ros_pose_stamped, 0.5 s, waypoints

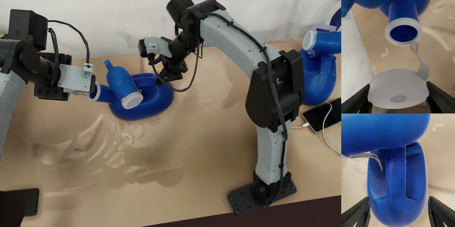R 415 -131 156, 5 63 -77, 100 -9 0, 69. L 431 107 212, 32 -20 -93, -84 39 -37, 62. Camera 3 1 803, 38 -17 -91, -36 -93 3
right_pose: {position: {x: 0.4146, y: -0.1314, z: 0.1559}, orientation: {x: -0.694, y: -0.636, z: -0.247, w: 0.229}}
right_gripper: {position: 0.0685}
left_pose: {position: {x: 0.4305, y: 0.1068, z: 0.2116}, orientation: {x: -0.523, y: 0.830, z: -0.174, w: 0.082}}
left_gripper: {position: 0.0618}

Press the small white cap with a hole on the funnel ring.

right_pose: {position: {x: 0.4144, y: -0.1310, z: 0.1562}, orientation: {x: -0.694, y: -0.636, z: -0.248, w: 0.231}}
right_gripper: {position: 0.0680}
left_pose: {position: {x: 0.4260, y: 0.1058, z: 0.2017}, orientation: {x: -0.521, y: 0.836, z: -0.154, w: 0.072}}
left_gripper: {position: 0.0208}
